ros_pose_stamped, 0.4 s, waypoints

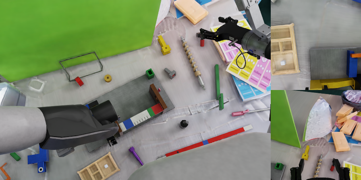R 470 -320 255, 79 23 -57, 26 -96 -2, 70. L 279 104 49, 0 -1 -100, 99 14 0, 37. Camera 117 64 928, 32 -11 -94, -32 -95 0
right_pose: {position: {x: 0.4705, y: -0.3204, z: 0.2554}, orientation: {x: -0.877, y: -0.114, z: -0.461, w: 0.069}}
right_gripper: {position: 0.0704}
left_pose: {position: {x: 0.2790, y: 0.1037, z: 0.0494}, orientation: {x: 0.654, y: 0.757, z: -0.005, w: 0.003}}
left_gripper: {position: 0.0366}

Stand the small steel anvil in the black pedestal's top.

right_pose: {position: {x: 0.4658, y: -0.3156, z: 0.2441}, orientation: {x: -0.879, y: -0.119, z: -0.457, w: 0.068}}
right_gripper: {position: 0.0419}
left_pose: {position: {x: 0.2778, y: 0.1053, z: 0.0577}, orientation: {x: 0.653, y: 0.758, z: -0.005, w: -0.001}}
left_gripper: {position: 0.0375}
